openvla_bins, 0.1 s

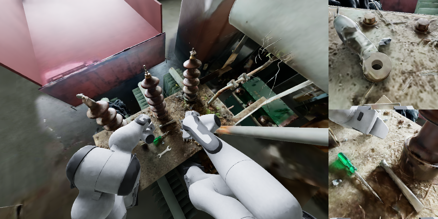R 140 124 761, -53 23 82, 20 -90 38, 52. L -207 179 939, -39 -10 92, 76 -60 26, 18. Camera 962, 0 -39 -92

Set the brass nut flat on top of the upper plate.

128 128 128 128 128 128 173 127 128 128 128 129 129 135
